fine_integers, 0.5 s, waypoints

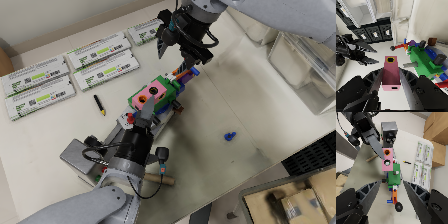R 460 -162 286, 7 39 -92, 95 24 18, 52. L 423 -89 230, 73 -69 0, 10 10 -99, 34. Camera 117 23 809, 41 -21 -89, -47 -89 0
46031,-16166,28647,-17555,-23259,-5373,5239,42326,-8883,23029,-6111,17464,-16479,3388

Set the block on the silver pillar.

46004,-16117,28618,-17619,-23167,-5505,5418,43809,-10792,23429,-5484,17556,-16301,0
